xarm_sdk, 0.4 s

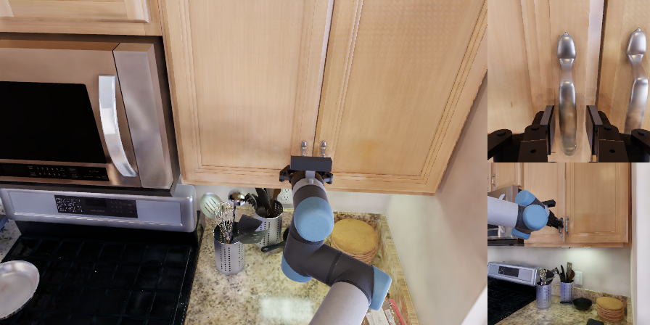R 682 -102 601, 96 0 -26, 0 -100 0, 26. Camera -120 -1 1214, 79 6 -60, 7 -100 0
arm.set_servo_cartesian([681.9, -102.0, 600.6, -179.7, -74.7, -0.5])
arm.set_gripper_position(257)

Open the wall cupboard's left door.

arm.set_servo_cartesian([683.9, -99.9, 601.6, -179.7, -74.7, -0.5])
arm.set_gripper_position(0)
